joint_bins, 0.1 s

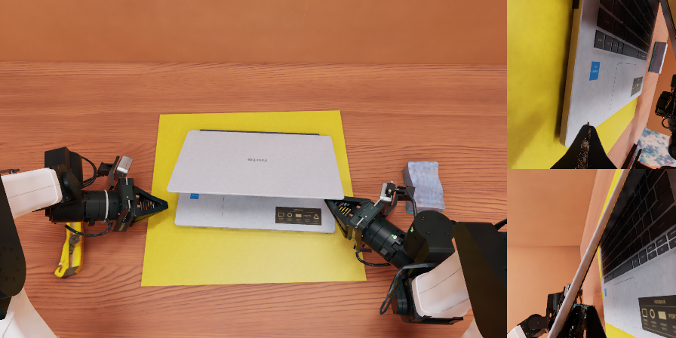R joints 0 108 14 79 -46 77, 334 -136 97, 69 70 -17, -9 -15 -98, 0. L joints 15 116 59 -34 61 1, 342 192 48, 22 -85 -49, 14 -46 87, 0. Camera 52 1 753, 47 1 -88, 1 -100 -1

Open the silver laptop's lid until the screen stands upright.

128 128 128 128 128 128 0 128 128 129 125 128 129 0
